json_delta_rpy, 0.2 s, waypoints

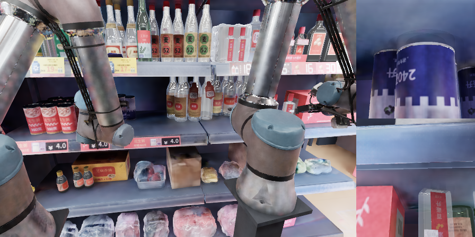R 280 -726 -207, 89 -17 -42, 19 98 0, 87. L 599 108 -205, 91 -27 -31, 28 96 0, 60. Camera -330 35 30, 91 -24 -33, -25 -97 0

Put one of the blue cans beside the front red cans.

{"right": {"position": {"x": 0.0, "y": 0.0, "z": -0.1}, "rotation": {"roll": -0.1, "pitch": 0.0, "yaw": 0.0}}, "left": {"position": {"x": -2.6, "y": 3.4, "z": 0.8}, "rotation": {"roll": 0.0, "pitch": 0.0, "yaw": 1.4}, "grip": 0.22}}
